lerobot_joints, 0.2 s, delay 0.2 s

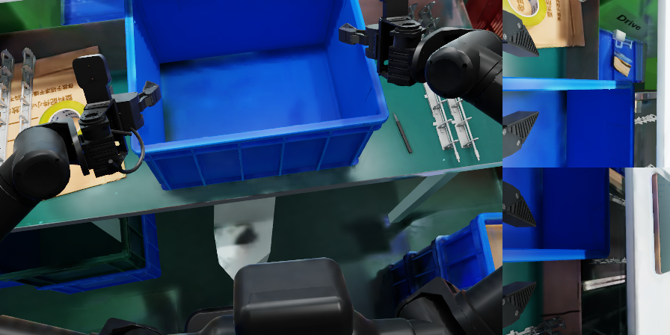R joints 35 -132 -44 -99 -147 26 -38, 629 -243 295, 73 3 -69, 4 -100 0, 70. L joints 54 109 80 -120 148 33 69, 528 254 294, 72 4 -69, 5 -100 0, 69. Camera 37 37 1091, 35 -2 -94, -9 -100 -2
{"right_j1.pos": 34.8, "right_j2.pos": -132.4, "right_j3.pos": -44.4, "right_j4.pos": -98.8, "right_j5.pos": -146.6, "right_j6.pos": 26.0, "right_j7.pos": -38.1, "right_grip.pos": 65, "left_j1.pos": 54.0, "left_j2.pos": 108.7, "left_j3.pos": 79.6, "left_j4.pos": -120.2, "left_j5.pos": 148.0, "left_j6.pos": 33.0, "left_j7.pos": 69.3, "left_grip.pos": 64}

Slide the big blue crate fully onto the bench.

{"right_j1.pos": 24.1, "right_j2.pos": -127.3, "right_j3.pos": -45.7, "right_j4.pos": -104.4, "right_j5.pos": -153.2, "right_j6.pos": 32.9, "right_j7.pos": -45.2, "right_grip.pos": 65, "left_j1.pos": 46.2, "left_j2.pos": 106.4, "left_j3.pos": 84.1, "left_j4.pos": -124.1, "left_j5.pos": 161.3, "left_j6.pos": 35.8, "left_j7.pos": 79.3, "left_grip.pos": 65}
